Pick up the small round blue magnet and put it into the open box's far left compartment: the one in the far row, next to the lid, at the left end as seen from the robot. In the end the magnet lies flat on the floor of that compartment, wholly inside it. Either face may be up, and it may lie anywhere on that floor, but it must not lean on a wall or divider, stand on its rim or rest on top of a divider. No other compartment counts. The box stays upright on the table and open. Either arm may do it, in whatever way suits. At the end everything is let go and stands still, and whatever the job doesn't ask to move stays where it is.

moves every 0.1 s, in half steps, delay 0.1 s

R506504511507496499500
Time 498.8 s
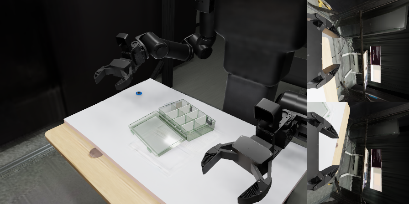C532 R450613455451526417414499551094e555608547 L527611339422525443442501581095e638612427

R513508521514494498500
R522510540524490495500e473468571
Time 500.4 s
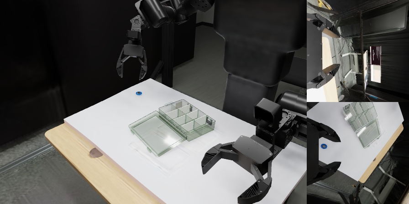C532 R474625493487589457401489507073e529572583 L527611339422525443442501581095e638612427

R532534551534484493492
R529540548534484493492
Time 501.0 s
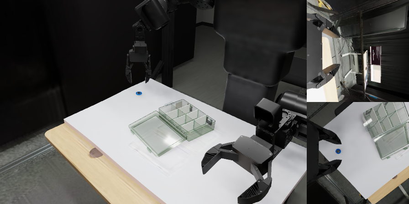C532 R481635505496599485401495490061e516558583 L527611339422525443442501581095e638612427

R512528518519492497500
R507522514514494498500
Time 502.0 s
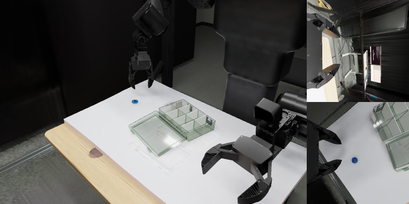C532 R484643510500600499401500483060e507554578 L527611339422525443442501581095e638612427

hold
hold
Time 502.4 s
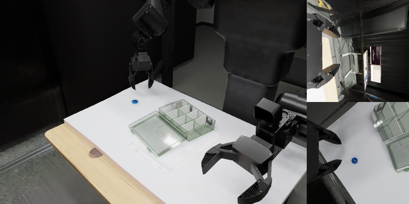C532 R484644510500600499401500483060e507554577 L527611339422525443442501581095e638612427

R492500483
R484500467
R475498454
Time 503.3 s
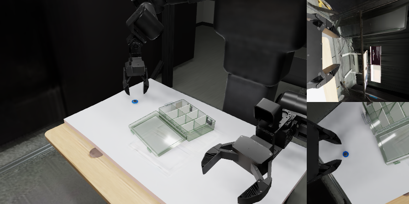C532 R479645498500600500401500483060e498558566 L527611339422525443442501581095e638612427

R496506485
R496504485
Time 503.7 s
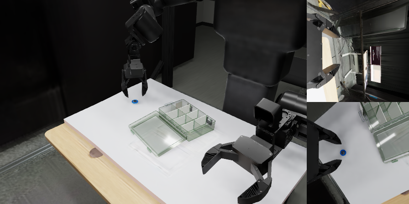C532 R477646495500600500401499483060e497560564 L527611339422525443442501581095e638612427

R499504493
hold
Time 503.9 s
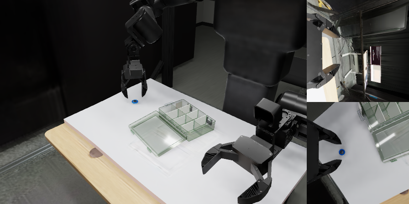C532 R477646494500600500401500483060e497561563 L527611339422525443442501581095e638612427

Re495494496
Re495494496
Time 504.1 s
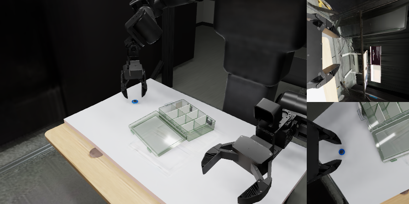C532 R477646494500600500401500483060e496561563 L527611339422525443442501581095e638612427

hold
hold
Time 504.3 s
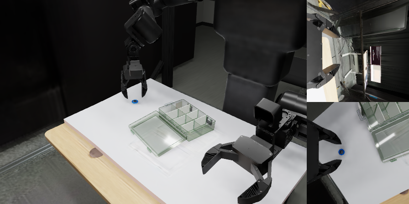C532 R477646494500600499401500483060e496561562 L527611339422525443442501581095e638612427

hold
hold
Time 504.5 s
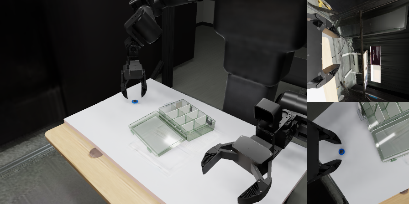C532 R477646494500600499401500483060e496561562 L527611339422525443442501581095e638612427

hold
hold
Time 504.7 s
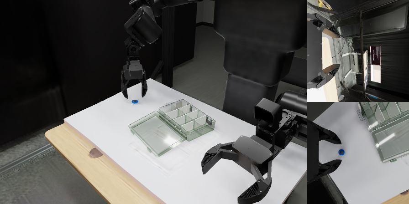C532 R477646494500600500401500483060e496561562 L527611339422525443442501581095e638612427

hold
hold
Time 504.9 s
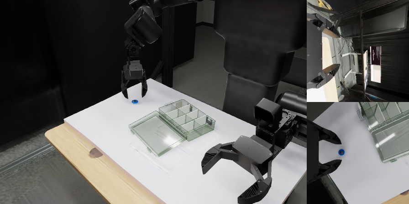C532 R477646494500600499401500483060e496561562 L527611339422525443442501581095e638612427

R499504502500500500495
R498510504500500500495
R498512504
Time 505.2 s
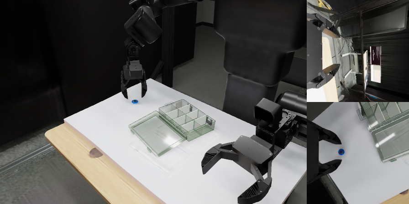C532 R477647494500600499401500483058e496561562 L527611339422525443442501581095e638612427

R500514504502500501491
R501516503500500500492
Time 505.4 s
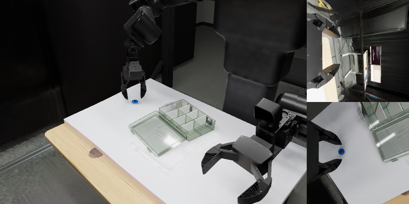C532 R476647494500600499401500483056e496561562 L527611339422525443442501581095e638612427

R502514501501500498494
R502514501
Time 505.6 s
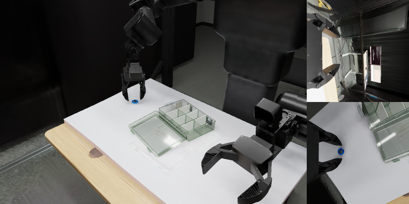C532 R476649494499600500401499483051e496561562 L527611339422525443442501581095e638612427

R503514499
R503512499
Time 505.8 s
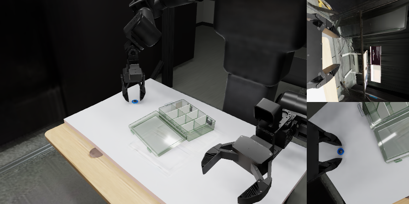C532 R476651495500600500401500483049e496562562 L527611339422525443442501581095e638612427

R500512500
R504514500
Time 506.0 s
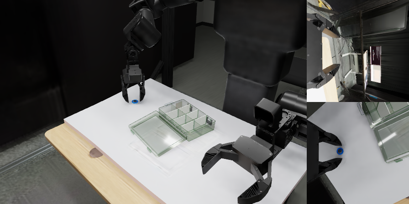C532 R476651494500600500401500483049e497563562 L527611339422525443442501581095e638612427

R504516502
R504516500
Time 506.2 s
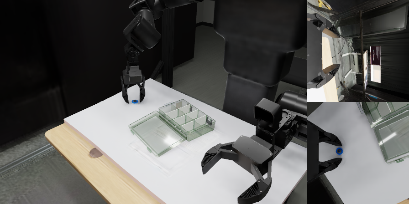C532 R476652494500600500401500483049e497563562 L527611339422525443442501581095e638612427

R504516502
R504514500e498498499
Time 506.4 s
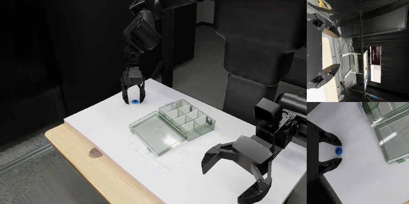C532 R476653494500600500401500483049e497564562 L527611339422525443442501581095e638612427

R500500500
R500500500
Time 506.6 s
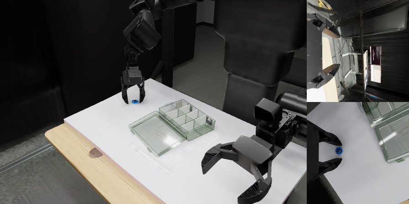C532 R476653494499600500401499483050e497564562 L527611339422525443442501581095e638612427

hold
hold
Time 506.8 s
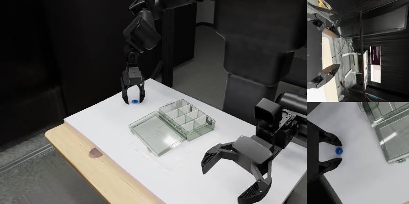C532 R476653494500600500401500483049e497564562 L527611339422525443442501581095e638612427

R500492500500500500480
R500486500500500500480
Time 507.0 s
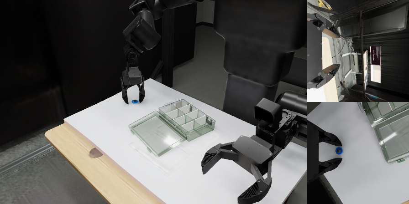C532 R476653494500600500401500483047e497563562 L527611339422525443442501581095e638612427

R501488498499500502475
R502494496499500502485
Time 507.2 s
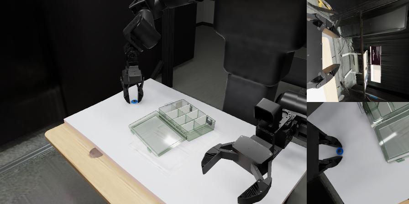C532 R475652494500600500401500483032e497563562 L527611339422525443442501581095e638612427

R503500499500500500491
R502502501501500498492
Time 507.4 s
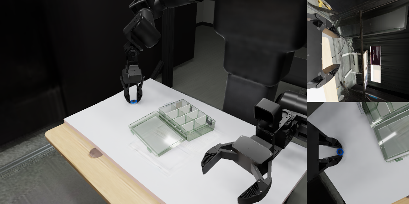C532 R475651494499600500401499483028e497563562 L527611339422525443442501581095e638612427

R503500499500500500492
R501500498500500500492
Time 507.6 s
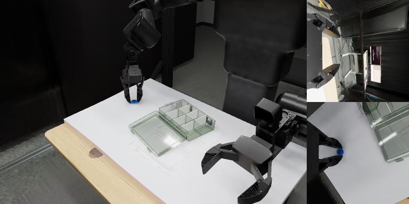C532 R475651495499600500401499483028e497563562 L527611339422525443442501581095e638612427

hold
hold
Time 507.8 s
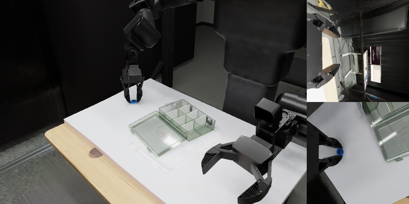C532 R475651494499600500401499483028e497563562 L527611339422525443442501581095e638612427

hold
hold
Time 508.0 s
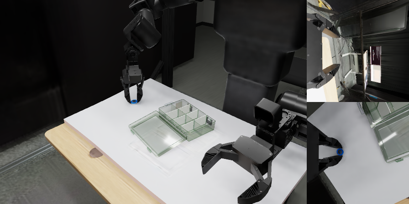C532 R476651494499600501401499483028e497563562 L527611339422525443442501581095e638612427

R503478497
R507456494
R527440468497494501490
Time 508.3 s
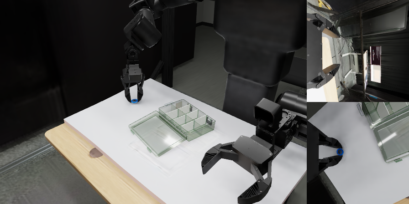C532 R476649494500600501401500484028e496562561 L527611339422525443442501581095e638612427

R548436445497490501490
R560454434498486499490
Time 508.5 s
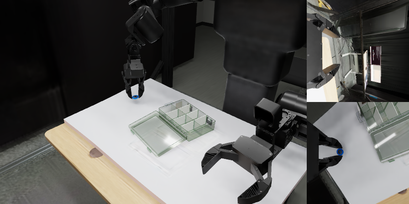C532 R480643491501600500402501482028e494560560 L527611339422525443442501581095e638612427

R543466442500488504490e439426421
R542468444502490505490e444432414
